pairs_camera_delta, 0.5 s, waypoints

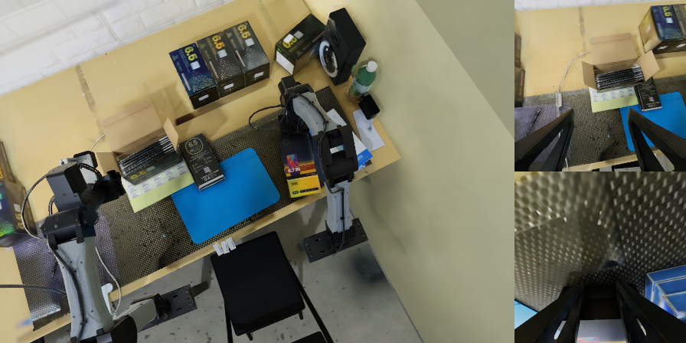R 125 -136 1191, 1 34 94, 99 -16 5, 47. L -407 24 887, -15 -33 93, 95 -32 4, 73. Camera 1139, -1 -25 -97

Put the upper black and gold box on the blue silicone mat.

R: position x=-4 y=+5 z=-12 rotation rx=+9.9 ry=-1.1 rz=+1.5 grip=-1 | L: position x=+35 y=-49 z=+26 rotation rx=+7.0 ry=+0.9 rz=-1.8 grip=-1
